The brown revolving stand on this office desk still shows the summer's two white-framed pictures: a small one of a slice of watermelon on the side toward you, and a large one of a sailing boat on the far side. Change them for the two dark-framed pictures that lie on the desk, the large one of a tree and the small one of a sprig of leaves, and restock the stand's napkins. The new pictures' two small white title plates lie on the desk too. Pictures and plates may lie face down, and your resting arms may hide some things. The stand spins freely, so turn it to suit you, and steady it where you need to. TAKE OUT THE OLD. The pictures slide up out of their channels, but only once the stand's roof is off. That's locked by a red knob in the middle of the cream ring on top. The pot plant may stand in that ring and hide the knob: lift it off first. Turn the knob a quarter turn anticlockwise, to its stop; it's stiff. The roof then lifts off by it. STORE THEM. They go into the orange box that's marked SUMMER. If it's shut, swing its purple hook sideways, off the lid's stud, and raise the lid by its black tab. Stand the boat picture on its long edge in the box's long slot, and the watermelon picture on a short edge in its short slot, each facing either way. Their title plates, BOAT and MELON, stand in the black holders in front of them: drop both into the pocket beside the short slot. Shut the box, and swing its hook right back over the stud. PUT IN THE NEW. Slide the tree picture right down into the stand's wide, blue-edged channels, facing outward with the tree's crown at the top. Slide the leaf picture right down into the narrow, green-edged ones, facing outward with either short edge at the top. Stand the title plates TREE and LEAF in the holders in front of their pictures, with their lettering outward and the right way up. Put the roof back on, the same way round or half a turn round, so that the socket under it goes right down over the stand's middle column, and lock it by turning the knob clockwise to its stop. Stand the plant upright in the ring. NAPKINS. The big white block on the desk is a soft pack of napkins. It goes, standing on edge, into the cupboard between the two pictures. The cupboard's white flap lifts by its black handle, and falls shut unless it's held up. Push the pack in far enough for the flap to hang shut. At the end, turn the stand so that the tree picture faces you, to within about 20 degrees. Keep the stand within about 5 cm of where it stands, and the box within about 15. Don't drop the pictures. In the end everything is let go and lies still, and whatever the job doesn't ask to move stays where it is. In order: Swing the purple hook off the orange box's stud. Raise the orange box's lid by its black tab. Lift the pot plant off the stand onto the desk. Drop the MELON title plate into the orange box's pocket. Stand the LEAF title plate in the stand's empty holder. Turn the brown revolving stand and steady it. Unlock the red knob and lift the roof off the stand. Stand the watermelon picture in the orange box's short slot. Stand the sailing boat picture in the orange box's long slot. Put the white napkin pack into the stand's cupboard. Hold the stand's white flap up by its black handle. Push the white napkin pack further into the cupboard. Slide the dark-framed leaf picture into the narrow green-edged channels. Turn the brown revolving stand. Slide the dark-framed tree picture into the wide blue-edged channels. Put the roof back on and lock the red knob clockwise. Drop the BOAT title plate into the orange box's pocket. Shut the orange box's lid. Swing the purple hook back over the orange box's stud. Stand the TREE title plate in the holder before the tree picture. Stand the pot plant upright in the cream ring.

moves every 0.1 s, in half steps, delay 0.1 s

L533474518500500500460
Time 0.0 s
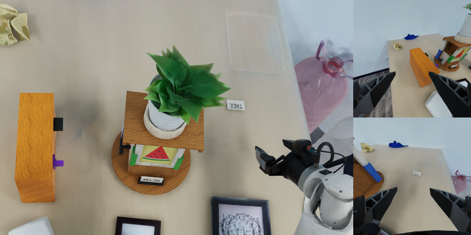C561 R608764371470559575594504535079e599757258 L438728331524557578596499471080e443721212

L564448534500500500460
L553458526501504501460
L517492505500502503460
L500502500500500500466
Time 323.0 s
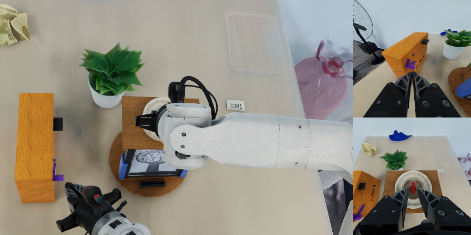C561 R533729366499583555600499503019e608657318 L482761336446550568581509557000e495753222

L497504492507498490500
L498504493507498490500
L496506493504500493500
L497502497
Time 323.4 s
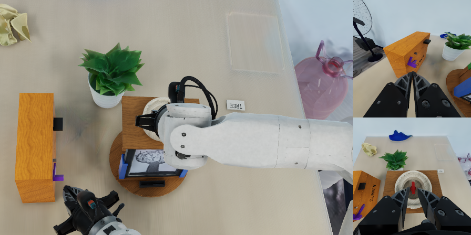C561 R533729366499583555600499503019e608657318 L482762334449550570581502558000e494752219

hold
hold
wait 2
L494506509
L489510517
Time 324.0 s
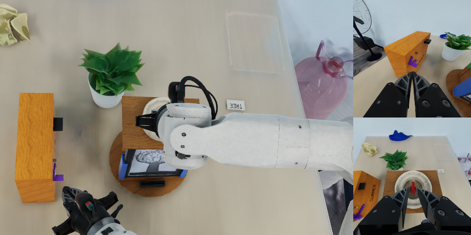C561 R533729366499583555600499503019e608657318 L481763334450550570581500558000e493751218

L483512523
L483512523
L486512520
L490494521
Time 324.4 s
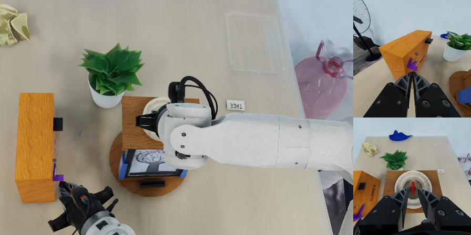C561 R533729366499583555600499503019e608657318 L479765338450550570581500558000e493752221

L495476523
L496468524
L496466527
L498472528
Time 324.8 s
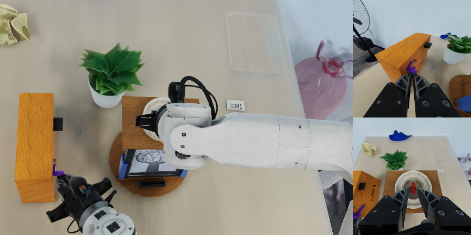C561 R533729366499583555600499503019e608657318 L478762343450550570582501558000e494754226

L498478528
L502486513
L506490497
L507492490e493500496
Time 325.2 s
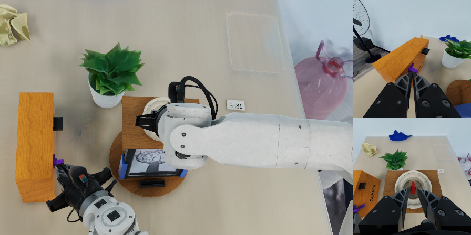C561 R533729366499583555600499503019e608657318 L477758346449550570581501558000e496755231

L508494489e491500494
L506494491
L507496493
L506496491
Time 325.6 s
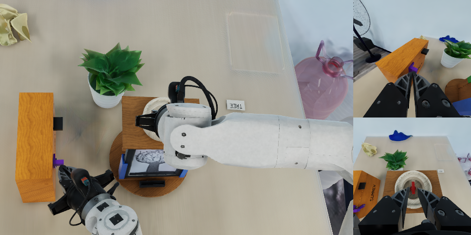C561 R533729366499583555600499503019e608657318 L479757344450550570581500558000e495755230

L504496493
L504496493
L504496493
L506496491
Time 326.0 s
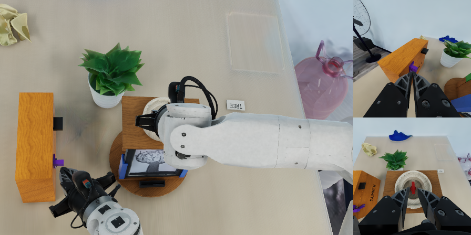C561 R533729366499583555600499503019e608657318 L479756343450550570581500558000e495755229

L506496491
L506496491
L504496493
L504496493
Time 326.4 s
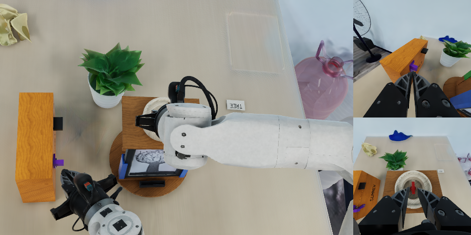C561 R533729366499583555600499503019e608657318 L480755341450550570581500558000e495755228

L504496493
L504498496
hold
hold
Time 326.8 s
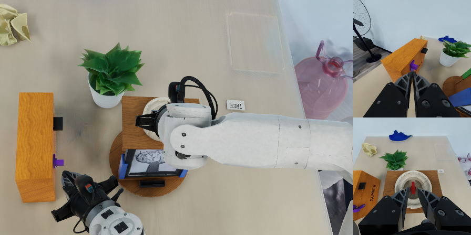C561 R533729366499583555600499503019e608657318 L481755340450550570581500558000e495754227

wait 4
L500500503e496500499
L502500507503504500500e482500499
L506502514507512501500e460498495
L506502520509516503500e439496494
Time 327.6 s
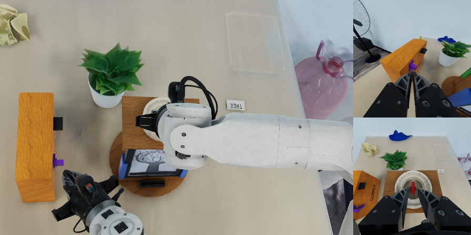C561 R533729366499583555600499503019e608657318 L481755341450550571582500557000e495754228

L507504521509520503500e424492498
L509502525509526503500e409484499
L510502524507528504500e400476500
L507500521509530506500e391466503
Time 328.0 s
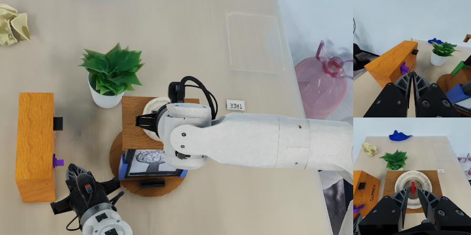C561 R533729366499583555600499503019e608657318 L484756346463544582591497542000e477751227

L510500518509532506500e387454505
L509500514504532507500e387442510
L510500510501534504500e391432515
L509498506501532504500e397422517
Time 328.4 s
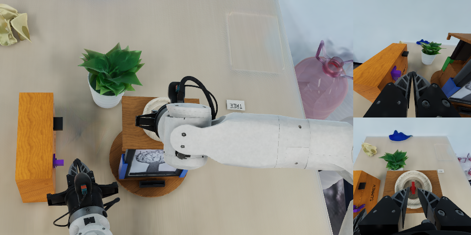C561 R533729366499583555600499503019e608657318 L487756349483540590598498519000e455742228

L504498501500530506500e407414519
L506498497499530504500e418410521
L501496496499526504500e428408522
L500496494497522506500e441410524
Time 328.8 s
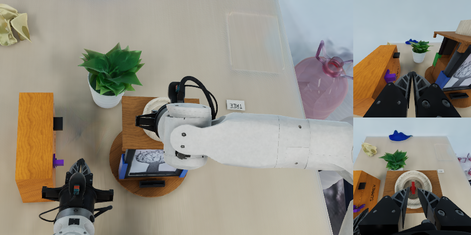C561 R533729366499583555600499503019e608657318 L489757350500540592600499500000e438727231

L500496494496520504500e454416525
L499494496496518504500e465424519
L496494496499514504500e473436516
L497492497500508503500e483452512
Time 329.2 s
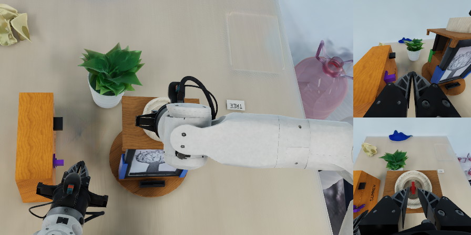C561 R533729366499583555600499503019e608657318 L489756348514543589599502484000e428709236

L499498496e490472507
Le497488503
hold
hold
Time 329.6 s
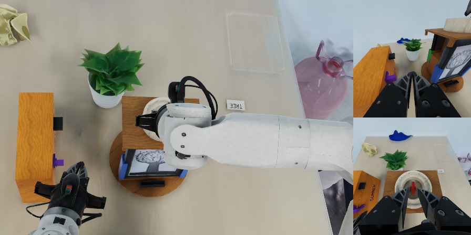C561 R533729366499583555600499503019e608657318 L489756347516543589598503481000e426704238

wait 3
L501498501500504500500e497488503
L508500500499510499500e493476507
L517500497499518499500e490462513
L521500493497526497500e488444516
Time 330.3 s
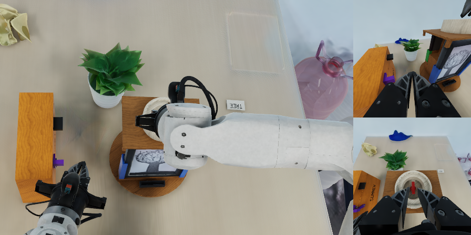C561 R533729366499583555600499503019e608657318 L491755347521543588597502476000e425700239

L518498487496530499500e489428517
L511496483497532500500e492416517
L504490479497534500500e497406514
L492482473496534501500e504398513
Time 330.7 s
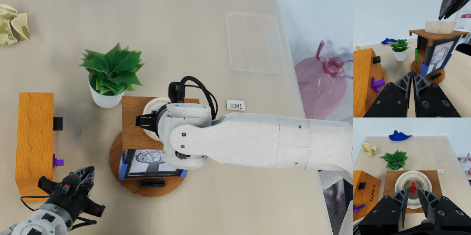C561 R533729366499583555600499503019e608657318 L495754344541544580589498455000e424686242

L481478468496534504500e513394507
L471470467497532506500e520398500
L465464467497528506500e527404495
L463460467497524506500e531414491
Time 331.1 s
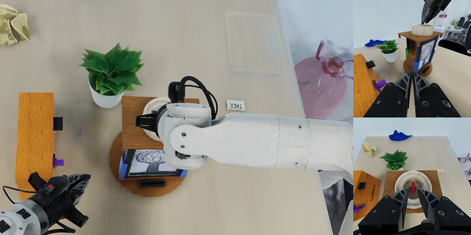C561 R533729366499583555600499503019e608657318 L494750338557547568577498436000e426667243

L463462470500520506500e531426488
L464466474500516506500e530438490
L471474478500510506500e524454490
L481482488501506504500e515472493
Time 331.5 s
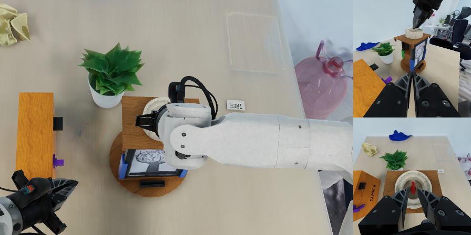C561 R533729366499583555600499503019e608657318 L487742330566549557566499425000e432652241

L494492494e506490497
hold
hold
hold
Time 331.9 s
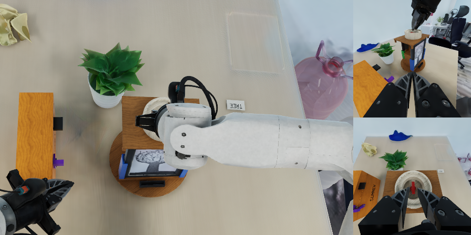C561 R533729366499583555600499503019e608657318 L485740329566550556564501424000e433649240

hold
R522480518500500500540
R542462535500500500540
R555448547501502501536
R556446546501502501518
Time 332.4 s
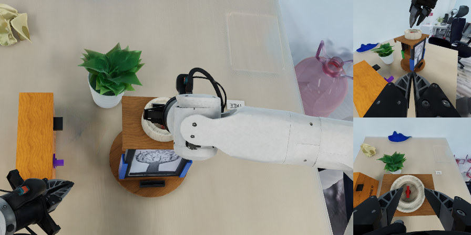C561 R538725370499584555600498504057e613656316 L485740329566550556564500423000e433649240

R556446546503504503507
R556446546
R536466529
R513486513
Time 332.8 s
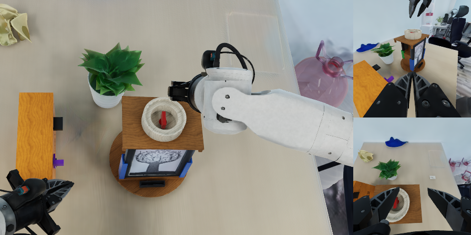C561 R548715378499583556600499503068e620654313 L485740329566550556564500423000e434649240

hold
hold
R500502506e501504501
R502512524503502506500e503514506
R505530549506506511500e507532513
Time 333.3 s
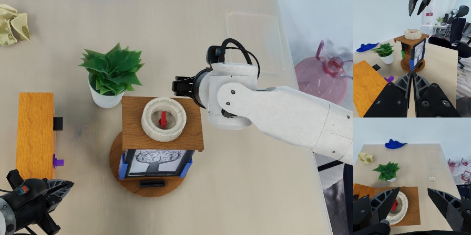C561 R549714380498582557600500503068e621655313 L485740329566550556564500423000e434649240

R517552572507512515500e510550518
R526572586509514517500e512566522
R541590595510514515500e514578520
R557608599514514514500e517588517
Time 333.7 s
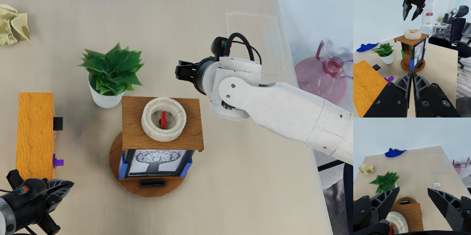C561 R552723396494576564599511497068e623665316 L485740329566550556564500423000e434649240

R575624595516514510500e520594511
R591640585516512504500e520600505
R603652569517510500500e520602497
R608658546515506493500e521598490
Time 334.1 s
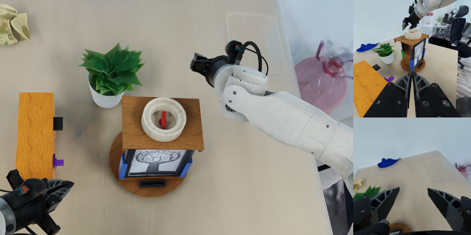C561 R566744417494565576598518492068e626682317 L485740329566550556564500423000e434649240

R609660525513500487500e521594481
R602654504510496484500e521586476
R596646484508494483500e519576471
R583630472504490484500e519564471
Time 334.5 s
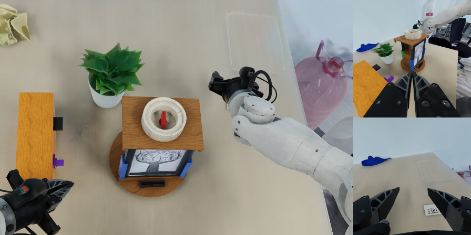C561 R585771423498554584599510496068e630699314 L485740329566550556564500423000e434649240

R567610468501490484500e515552473
R553582471501492487500e512538479
R529554478498494493500e507522487
R517526488e503510494
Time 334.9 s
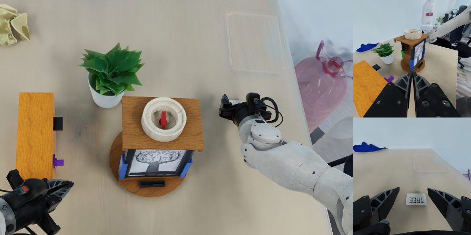C561 R597789419496552585600501504068e632708310 L485740329566550556564500423000e434649240

R506508497
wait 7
R501504499
R501508499
R500512497
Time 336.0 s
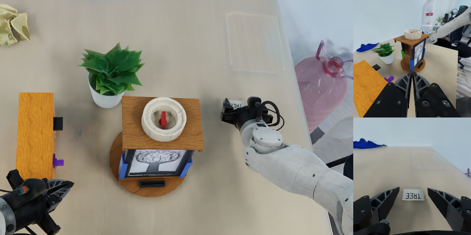C561 R598791418496553585600500504068e633710309 L485740329566550556564500423000e434649240

R497512497
R494512497
R496512499500502500500
R497514497
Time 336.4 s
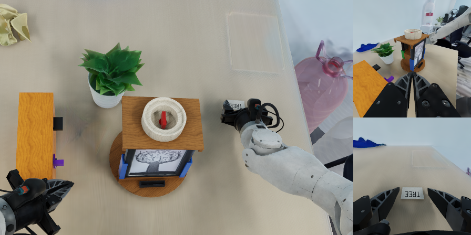C561 R599793418497553585600500504068e632711309 L485740329566550556564500423000e434649240

R497514497
R497512497
R496508499
R496506499
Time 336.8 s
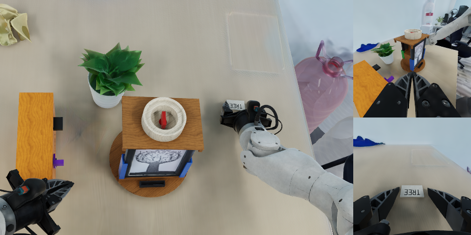C561 R599795417498553585600500503068e631712309 L485740329566550556564500423000e434649240

R497504500
R496506499
R496506499
R496506499
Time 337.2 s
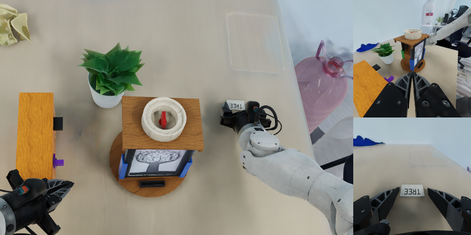C561 R599796417498553585600500503068e631712309 L485740329566550556564500423000e434649240

R497504500
R496502499
R497502497
R497502497
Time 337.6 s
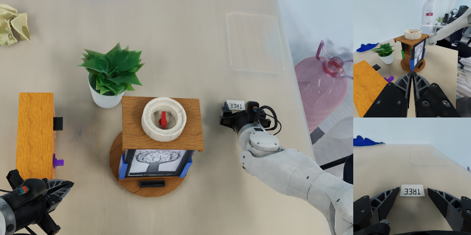C561 R599796418498553585600500503069e630713310 L485740329566550556564500423000e434649240

R497502497
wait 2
R499504499
R499506499
R499508499
R500500500
hold
R500498500
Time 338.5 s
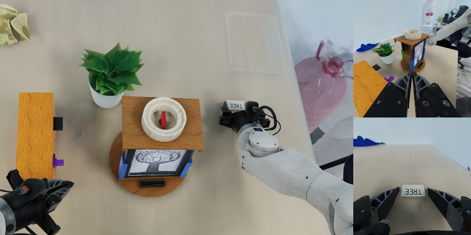C561 R598796418497553585600500503069e630713310 L485740329566550556564500423000e434649240

R501498501
hold
hold
R501498501501500501460
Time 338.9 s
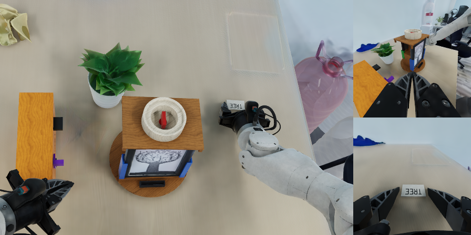C561 R598796418497553585600500503069e630713310 L485740329566550556564500423000e434649240

R501498501501500501460
R504498501501502499460
R504498501501502499460
R500498500500500500460
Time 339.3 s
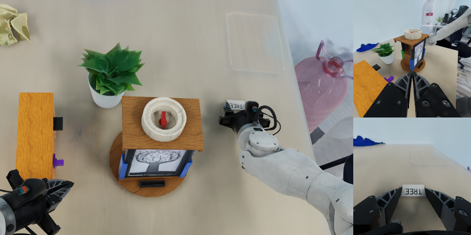C561 R598796418498553585600500503055e630713310 L485740329566550556564500423000e434649240

R499498501500498500460
hold
hold
hold
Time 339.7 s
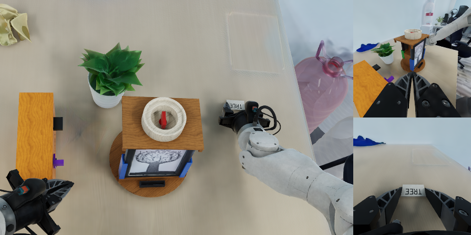C561 R598796418497553585600500504055e631712309 L485740329566550556564500423000e434649240

hold
R503468486501498496490
R501436470501494490490
R503418445503488483490
R507416423504484476490
R508420411501484473490
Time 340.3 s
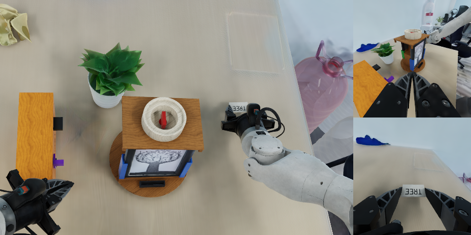C561 R598786408497553585599489510055e639705305 L485740329566550556564500423000e434649240

R508418414501484473490
R504426418504480473490
R504436418504478473490
R500458428502478472490
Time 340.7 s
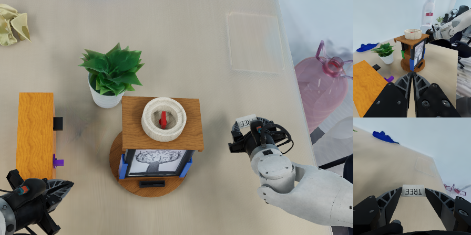C561 R598772390496553585592468524055e651695296 L485740329566550556564500423000e434649240

R498470439502476472490
R492486445501474473490
R491494449500476475490
R488500452500474475490
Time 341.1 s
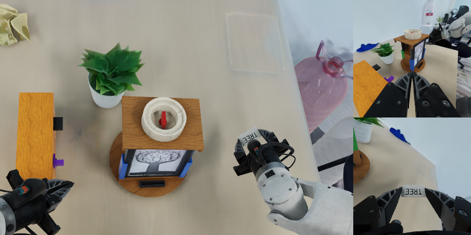C561 R597768378493554584579451538055e656692288 L485740329566550556564500423000e434649240

R486502454500472475490
R489504454500474475490
R489502454500474475490
R486502454500474475490
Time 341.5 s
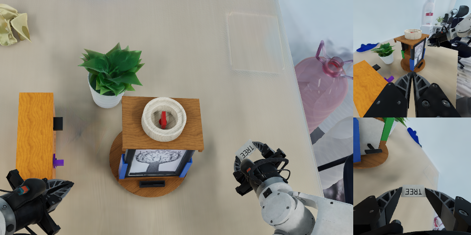C561 R594769367486556581555436554055e659690283 L485740329566550556564500423000e434649240

R487502456501474473490
R482504461501472473490
R480504464500474475490
R477502466500474475490
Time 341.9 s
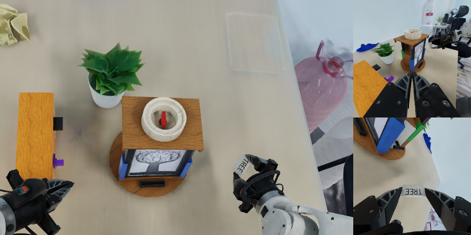C561 R591771358482560578529427562055e660689280 L485740329566550556564500423000e434649240

R474502469500472475490
R473502474500472475490
R467502477500472475490
R463502481501470473490
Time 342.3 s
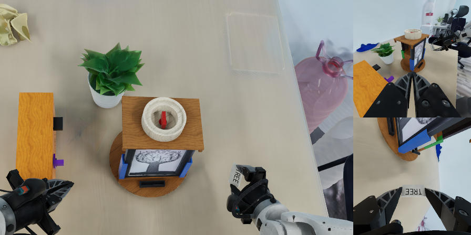C561 R587772352480564574502425566055e660688281 L485740329566550556564500423000e434649240

R460502484501470473490
R457500487501470473490
R455500489501470473490
R450502494501470473490
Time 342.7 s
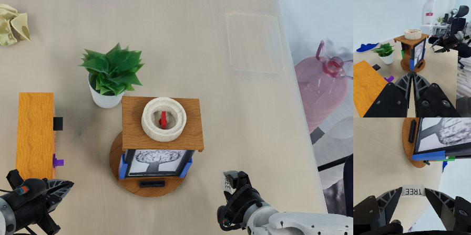C561 R580774348479569569474428564055e656685289 L485740329566550556564500423000e434649240

R449502495501468473490
R448502499501468473490
R448502502501470473490
R445502505501468473490
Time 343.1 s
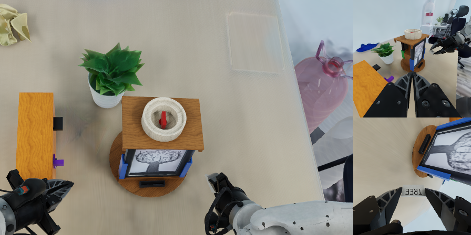C561 R572775347480573565449436557055e645680302 L485740329566550556564500423000e434649240

R444504507501468470490e405452570
R444502509502468472490e396452561
R441502507502466472490
R445504505501468470490
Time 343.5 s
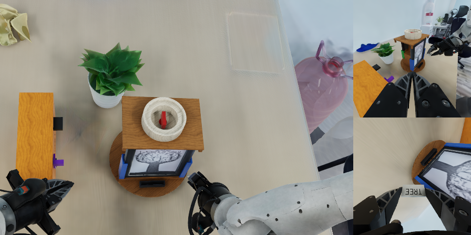C561 R562776348482578560427448544055e628671315 L485740329566550556564500423000e434649240

R444504507501468470490
R442504508502468472490
R444504507502468472490
R445504505502468472490
